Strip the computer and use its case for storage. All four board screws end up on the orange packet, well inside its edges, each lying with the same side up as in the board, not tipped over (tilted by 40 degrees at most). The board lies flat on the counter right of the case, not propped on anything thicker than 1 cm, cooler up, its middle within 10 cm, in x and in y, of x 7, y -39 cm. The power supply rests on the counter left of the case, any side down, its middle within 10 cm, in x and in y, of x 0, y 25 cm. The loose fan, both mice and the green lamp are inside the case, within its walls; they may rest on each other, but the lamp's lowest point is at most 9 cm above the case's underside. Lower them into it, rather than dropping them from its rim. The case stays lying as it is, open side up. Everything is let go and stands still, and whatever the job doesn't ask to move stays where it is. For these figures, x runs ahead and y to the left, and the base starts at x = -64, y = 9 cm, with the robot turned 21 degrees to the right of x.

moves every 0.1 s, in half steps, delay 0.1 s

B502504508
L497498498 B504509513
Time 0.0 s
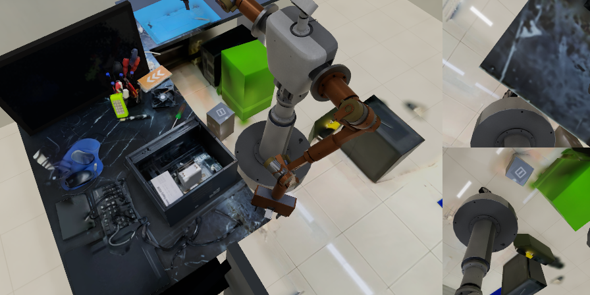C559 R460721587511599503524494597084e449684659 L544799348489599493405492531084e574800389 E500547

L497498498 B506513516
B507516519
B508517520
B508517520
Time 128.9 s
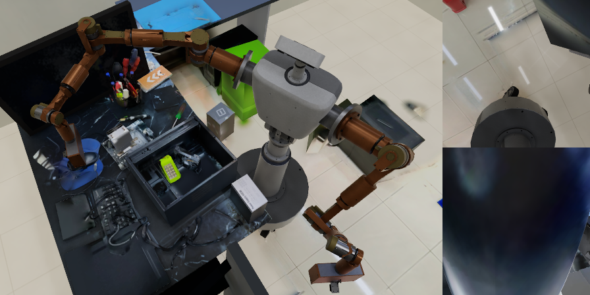C559 R352778400493600497461500592070e375695484 L593799283493599489401492494084e605800332 E500547

R571440494500462500500
R568456491500448500500
R566466491500438500500e505476506
R570474490500436500500e504478502
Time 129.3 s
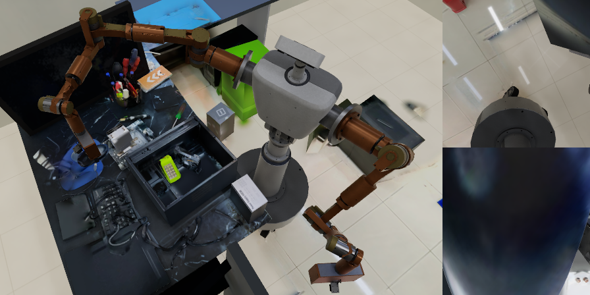C559 R367766399494600495434500575070e376689487 L593799283493599489401492494084e605800332 E500547

R572476486498436501500
R574480485499436498500
R575484483500438500500
R575484483500438500500
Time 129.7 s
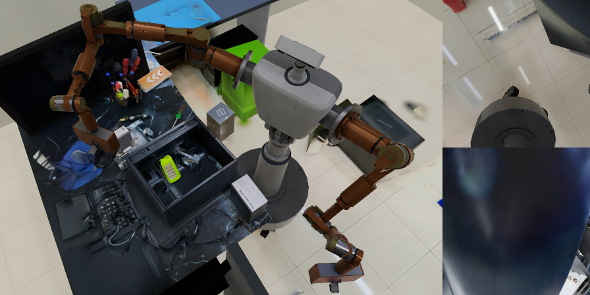C559 R383761397498600493406500534070e377686486 L593799283493599489401492494084e605800332 E500547

R575484483500436500500
R574486482500436500500
R574486482500436500500
R571488481500436500500
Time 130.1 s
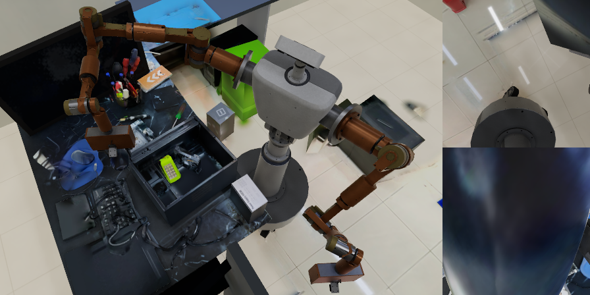C559 R399758393501600492401500485070e377686480 L593799283493599489401492494084e605800332 E500547

R571488481500436500500
R574488479500446500500
R579490475500454500500
R595492466500474500500e521484432
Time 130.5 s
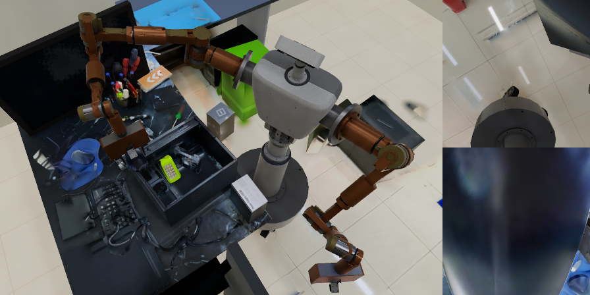C559 R415756389505600494417500444070e379685470 L593799283493599489401492494084e605800332 E500547

R610492457e530480417
R615496450
R614504449
R584544462
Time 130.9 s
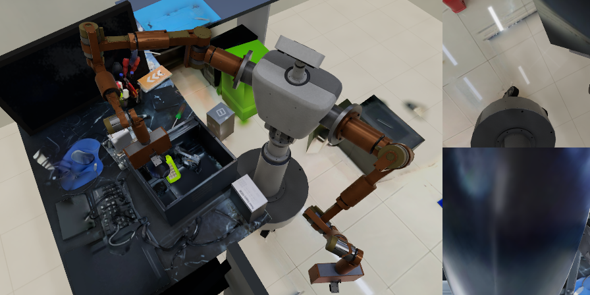C559 R438755380505600495421501438070e385684454 L593799283493599489401492494084e605800332 E500547

R558582474
R528604491
R507612500
R500616503
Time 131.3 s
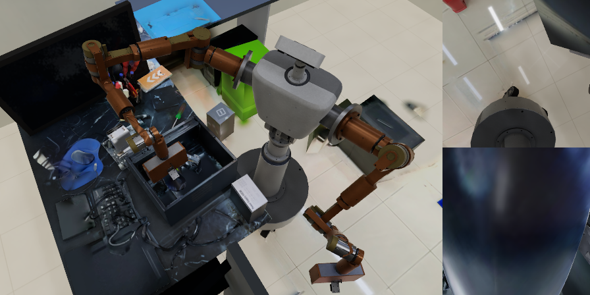C559 R449772374505600493422500437070e389691441 L593799283493599489401492493084e605800333 E500547

R502616503
R503606500e504542485
R503596500e506538485
R505576496
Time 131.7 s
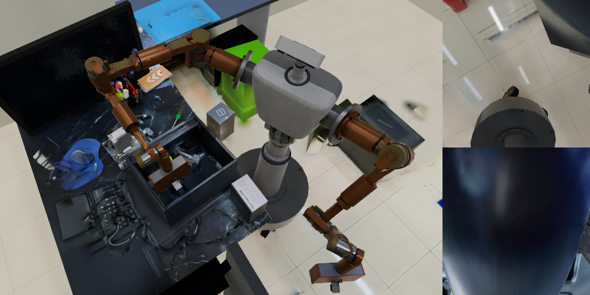C559 R449796374505600494422500437070e389702438 L593799283493599489401492493084e605800333 E500547

R510562490
R510552490
R510544493
R506534495
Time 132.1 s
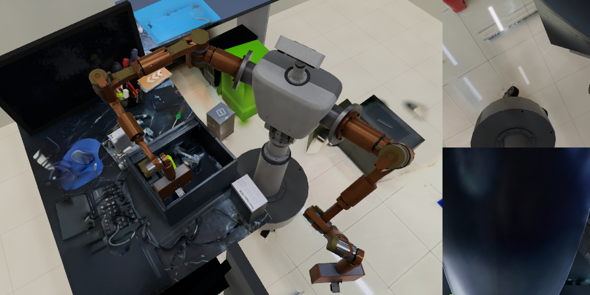C559 R451808372505600494422500437070e391709434 L593799283493599489401492493084e605800333 E500547

R503526500
R501514502
hold
hold
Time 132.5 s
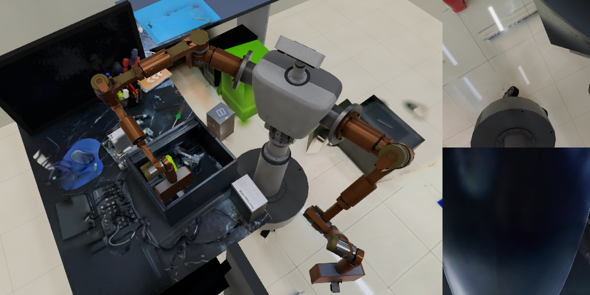C559 R451813372505600494422500437070e392712433 L593799283493599489401492493084e605800333 E500547

hold
hold
R500500500500500500514
R500500500500500500510
hold
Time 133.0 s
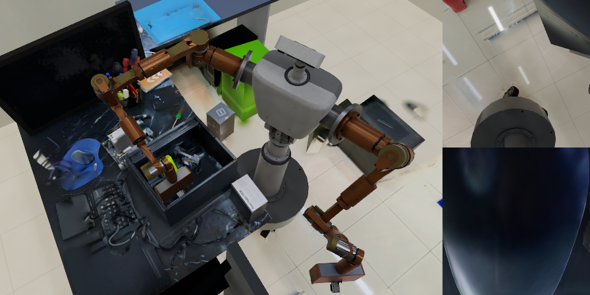C559 R451813372505600494422500437080e392712433 L593799283493599489401492493084e605800333 E500547

hold
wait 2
R500484500
R500466500
R494444505
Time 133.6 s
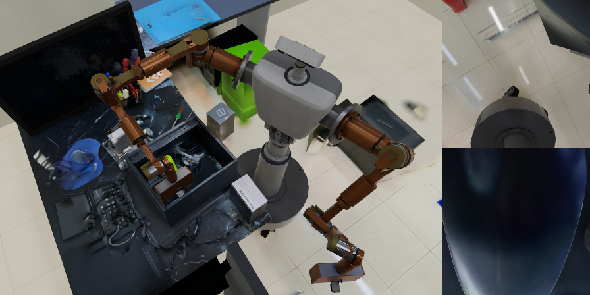C559 R451811372505600494422501437081e392710434 L593799283493599489401492493084e605800333 E500547

R488428511
R488404511
R490386510
R494376502
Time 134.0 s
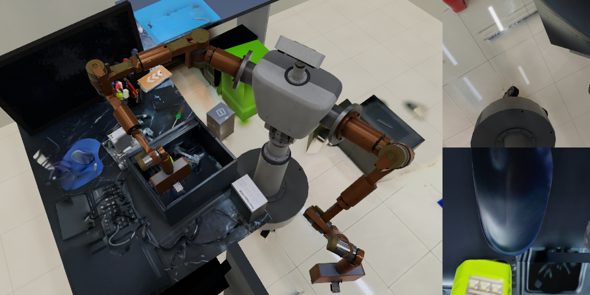C559 R450793374505600494422501437081e390700438 L593799283493599489401492493084e605800333 E500547

R497374500
R490374500
R485374504
R442412516501488502504e487450550
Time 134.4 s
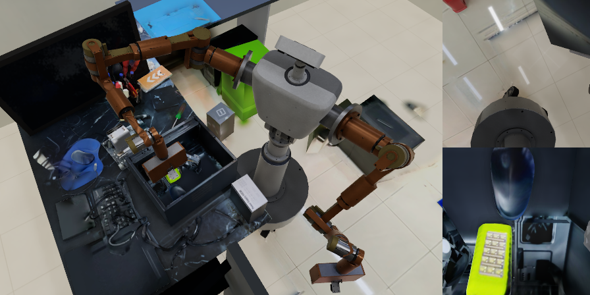C559 R448766375505600495422501437081e389687443 L593799283493599489401492493084e605800333 E500547

R402452529502474503500e474470569
R383486537504472505500
R380504540502474506500
R379510538502474506500
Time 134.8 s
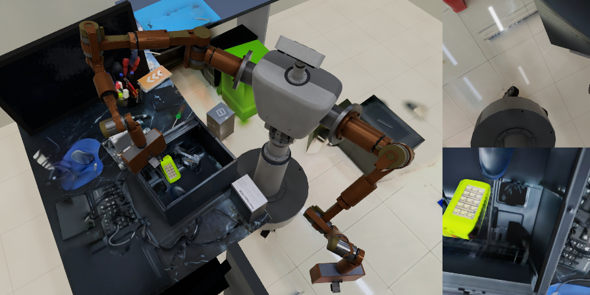C559 R428757381503600496436499423084e384681456 L594799283493599489401492493084e605800333 E500547

R377510539504474505500
R378510541504474505500
R377510539504474505500
R380510540504474505500
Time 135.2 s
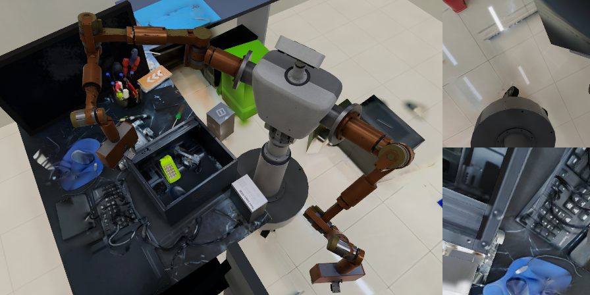C559 R401759389500600499455499411084e379683471 L594799283493599489401492493084e605800333 E500547

R380512543504474505500
R384522545504474505500
R388528547504472505500
R399536548502484503500
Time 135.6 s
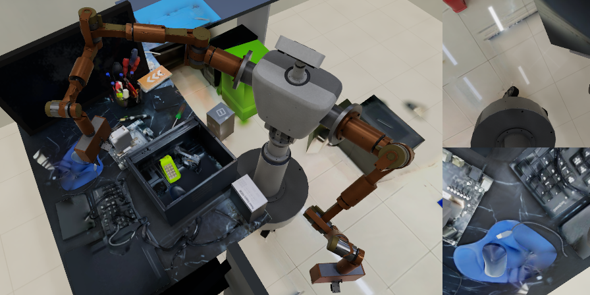C559 R375762398496600501476500403084e377685481 L594799283493599489401492493084e605800333 E500547

R409542548501496502500
R414548552
R421554554
R426560555
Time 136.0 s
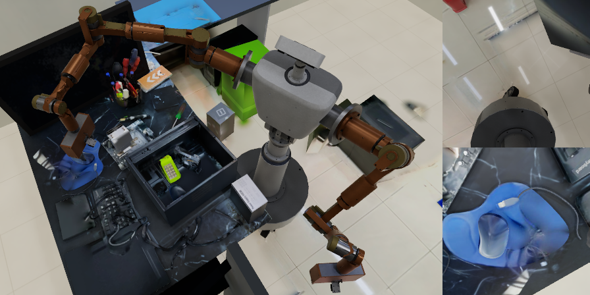C559 R356772408494600501481500402084e376688489 L594799283493599489401492493084e605800333 E500547

R427564557
R434558552
R440552547e498506511
R458538534e499502506
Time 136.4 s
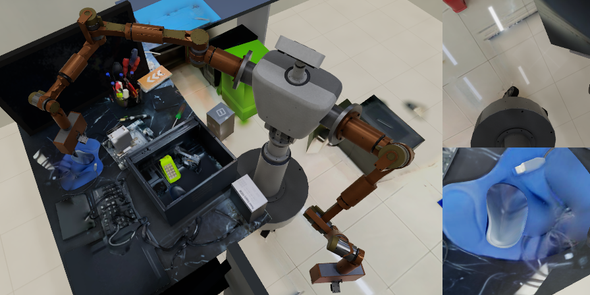C559 R340784420494600502480500402084e375692494 L594799283493599489401492493084e605800333 E500547

R472524523
R487514510
R497504502
hold
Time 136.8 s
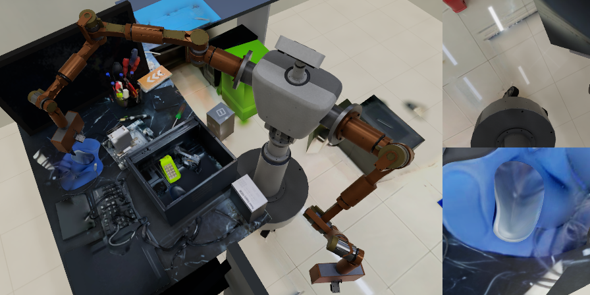C559 R335789424494600502480501402084e375693494 L593799283493599489401492493084e605800333 E500547

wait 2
R496516501500502500500
R490530500499504498500
R483554500499506498500
R474572502500510500500
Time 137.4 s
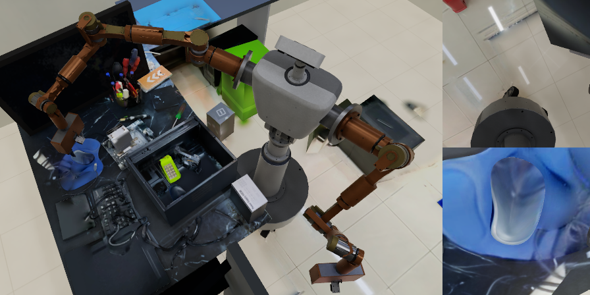C559 R333794424495600501478500403084e375695493 L593799283493599489401492493084e605800333 E500547

R476574501500510500500
R478570501500508500500
R488560501
R498552501
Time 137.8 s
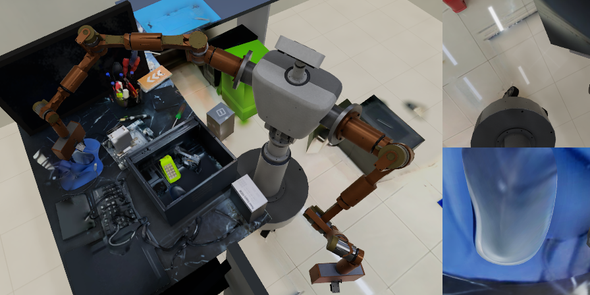C559 R328809424495600501471500404084e374702487 L593799283493599489401492493084e605800333 E500547

R500544500
R500538500
R501520502502500499495
R501506502499500498495
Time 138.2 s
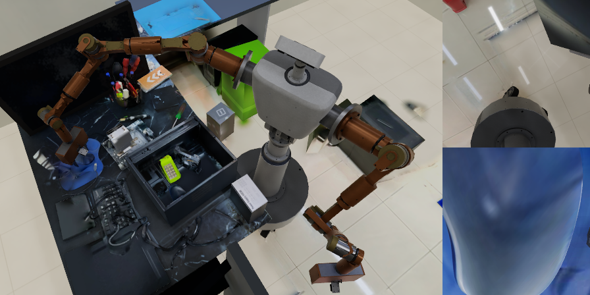C559 R328817424495600502471500404083e374706485 L593799283493599489401492493084e605800333 E500547

R500500500499500498490
R500500500500500500490
R500500500501500502490
R500500500500500500490
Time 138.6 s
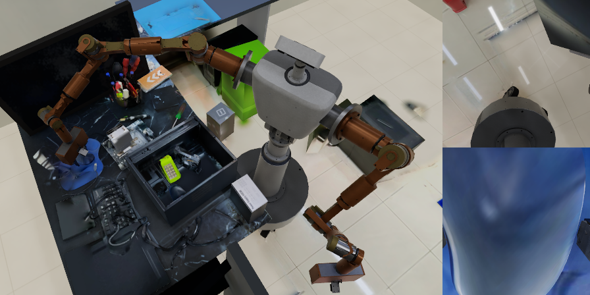C559 R328818424495600501471500404070e374707485 L593799283493599489401492493084e605800333 E500547

R500500500500500500490
R501500502500500500490
R500500500500500500490
R500500500500500500495
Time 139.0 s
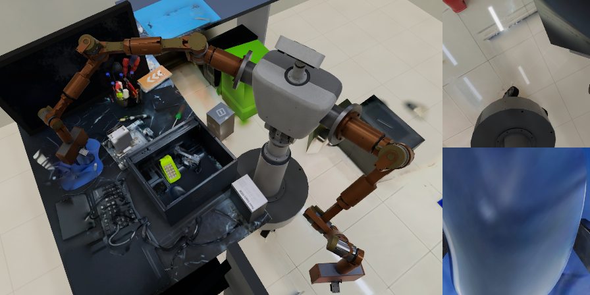C559 R328818424495600501471500404064e374707485 L593799283493599489401492493084e605800333 E500547

R500500500500500500495
R500500500500500500495
R500500500500500500505
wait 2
R500484500
R500466500
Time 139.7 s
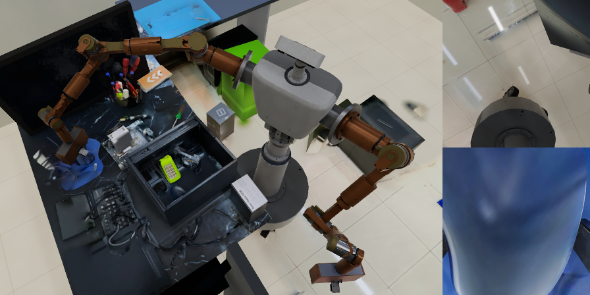C559 R328817424495600501471500404065e374706485 L593799283493599489401492493084e605800333 E500547

R510446490
R522432483
R540418467
R554408455
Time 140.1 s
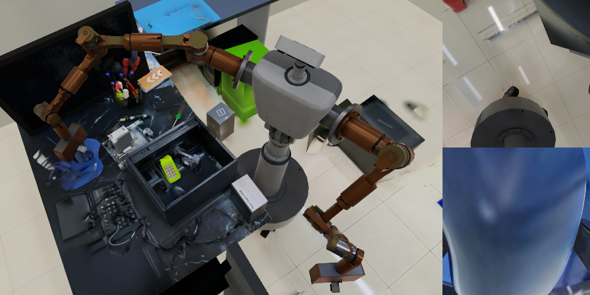C559 R332805421495600502471500404065e374700487 L593799283493599489401492493084e605800333 E500547

R559402448
R562400449
R566402448
R572404449
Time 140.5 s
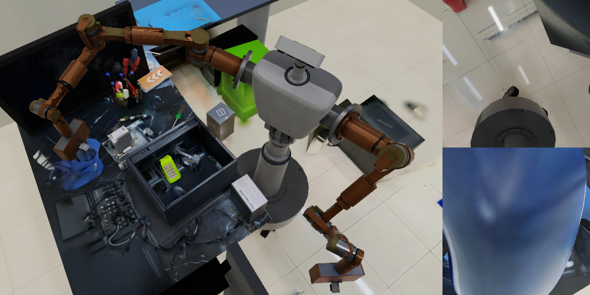C559 R345785411496600502471501404065e375692487 L593799283493599489401492493084e605800332 E500547

R584416452500506500500
R594426455500512500500
R606440461498522501500
R612452463498532501500
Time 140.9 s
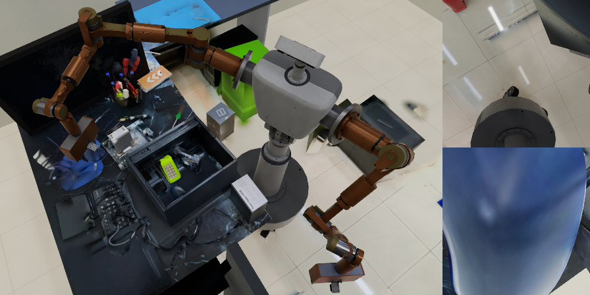C559 R364768402496600502463500407065e377685482 L593799283493599489401492493084e605800332 E500547

R616464468500532500500
R620472473500532500500e516468461
R622474473500532500500e518466457
R622474473500532500500
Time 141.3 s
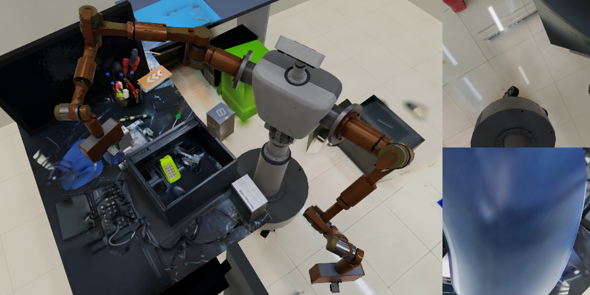C559 R390760395496600503439500421065e380680475 L593799283493599489401492493084e605800332 E500547

R623478477500532500500
R624482479500532500500
R624486482500518500500
R625488486
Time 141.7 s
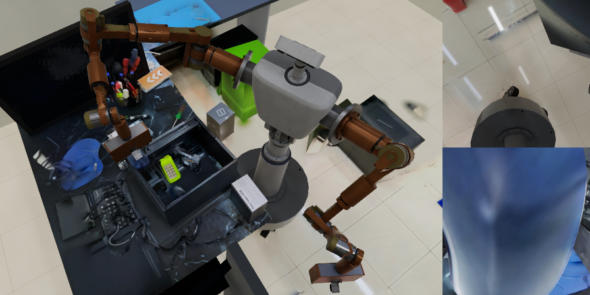C559 R417756391497600504422501438065e384675463 L593799283493599489401492493084e605800332 E500547

R627492489
R627496492
R626500495
R629502495
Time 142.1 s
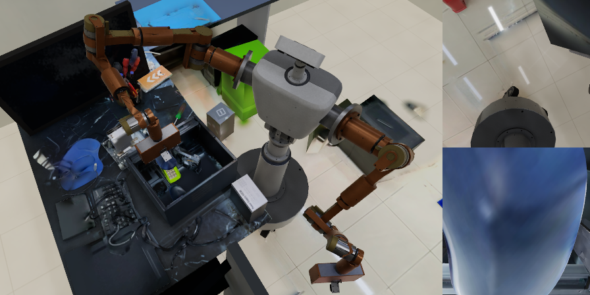C559 R445755389497600504421501439065e392672448 L593799283493599489401492493084e605800332 E500547

R605538496
R579572498
R540600500
R510616500
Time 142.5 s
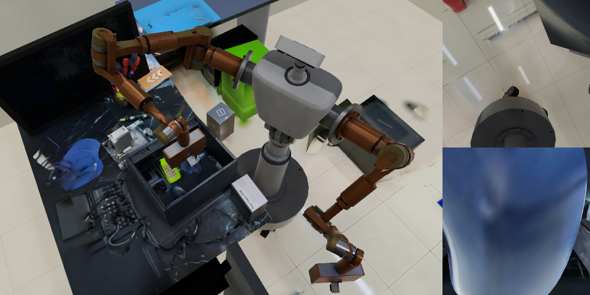C559 R465765388497600504422500438065e400674434 L593799283493599489401492493084e605800332 E500547

R500620503
R501618502e506556468
R501608502e510552470
R503598500
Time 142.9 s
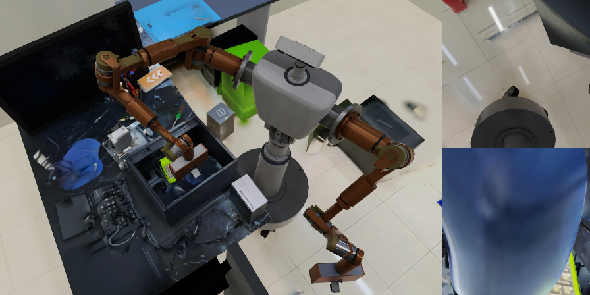C559 R466790388497600504422500438065e401686426 L593799283493599489401492493084e605800333 E500547

R508580494
R510566487
R512554486
R512544489
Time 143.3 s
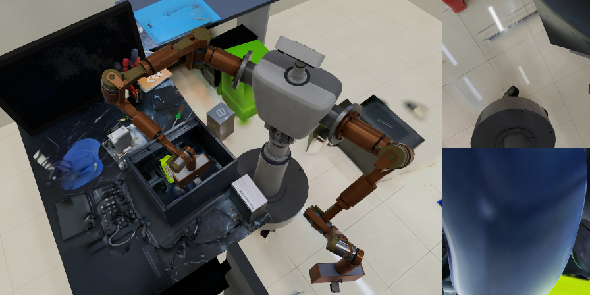C559 R467806386497600504422500438065e404696421 L593799283493599489401492493084e605800333 E500547

R506536495
R502528499
R500514500
hold
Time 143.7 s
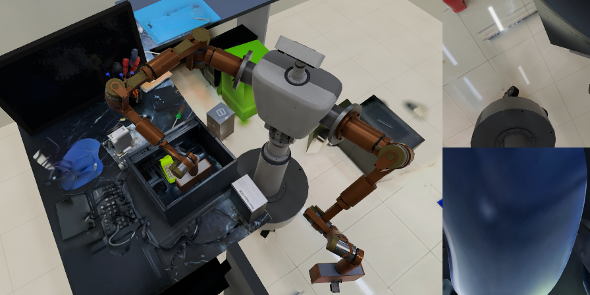C559 R468813385497600504422501437065e405701419 L593799283493599489401492493084e605800333 E500547

hold
hold
R500502500500500500514
R500500500500500500510
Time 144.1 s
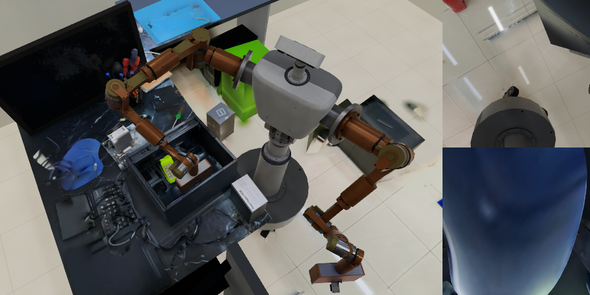C559 R468814385497600504422501438069e405702419 L593799283493599489401492493084e605800333 E500547

hold
hold
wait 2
R500484500
R500470500
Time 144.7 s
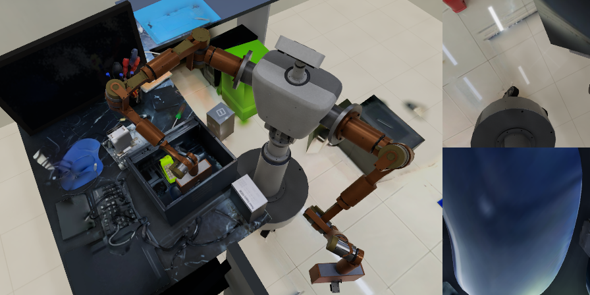C559 R468813385497600504422501438075e405701419 L593799283493599489401492493084e605800333 E500547

R494448505
R490430513
R488408514
R485392514
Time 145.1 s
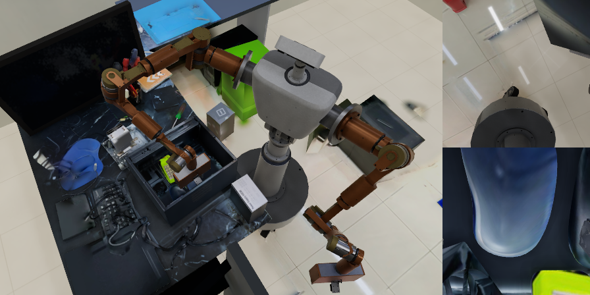C559 R467801387498600505422501438075e403693422 L593799283493599489401492493084e605800333 E500547

R491382504
R497378500
R496376498
R493376498
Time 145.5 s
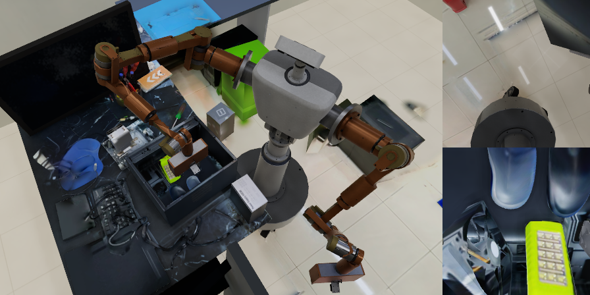C559 R466775388497600505422501438075e401678431 L593799283493599489401492493084e605800333 E500547

R457396500498510501509
R422416499497520500509
R396448498497526500500
R382474499497530500500
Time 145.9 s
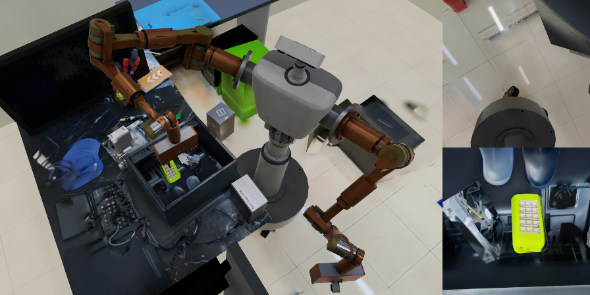C559 R454755388498600504416500445084e397669443 L594799283493599489401492493084e605800333 E500547

R377482499497530500500
R376482501496530498500
R378484501498528497500
R378484501499528498500
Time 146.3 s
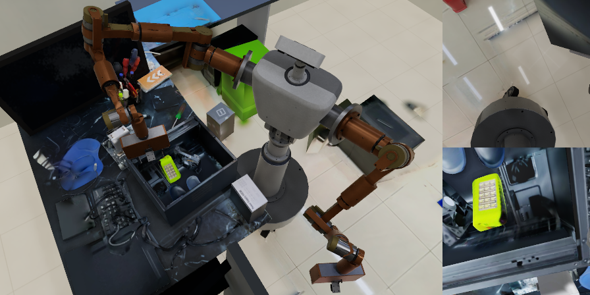C559 R428750387499600502406500465084e388669458 L594799283493599489401492493084e605800333 E500547

R396486501497526500500
R413488500497522500500
R437492500499514498500
R460494500500510500500
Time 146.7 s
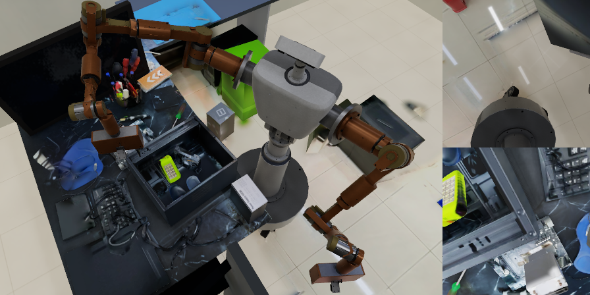C559 R407747387500600500402500483084e385671467 L593799283493599489401492493084e605800333 E500547

R480498500
R496500501
hold
hold
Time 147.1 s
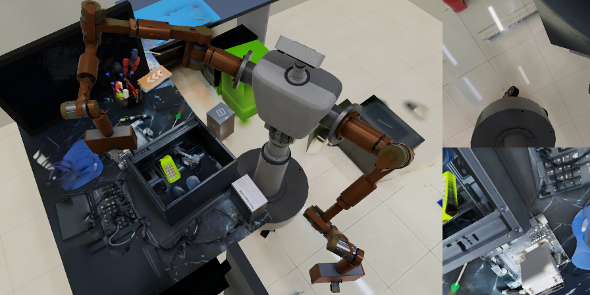C559 R403747387500600500401500486084e384671468 L593799283493599489401492493084e605800333 E500547

hold
hold
hold
hold
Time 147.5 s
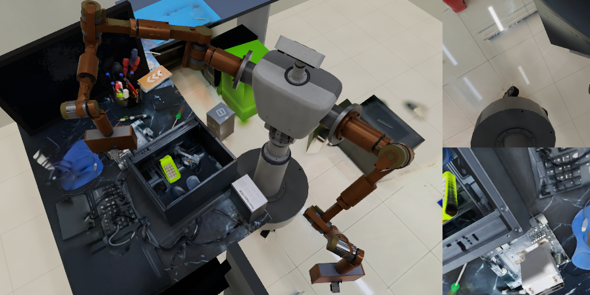C559 R403747387500600500401500486084e384671468 L593799283493599489401492493084e605800333 E500547

hold
hold
hold
hold
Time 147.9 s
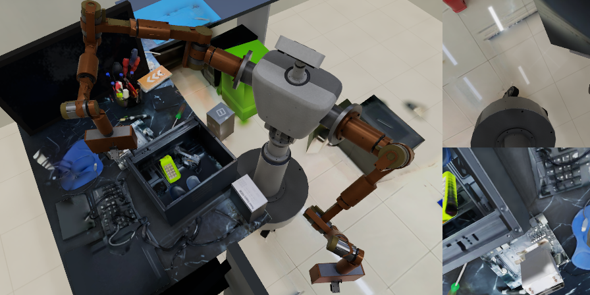C559 R403747387500600500401500486084e384671468 L593799283493599489401492493084e605800333 E500547

hold
hold
hold
hold
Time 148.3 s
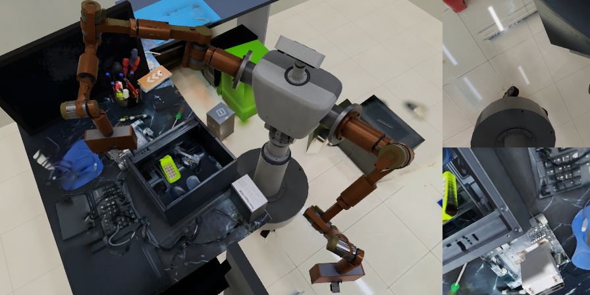C559 R403747387500600500401500486084e384671468 L593799283493599489401492493084e605800333 E500547

done
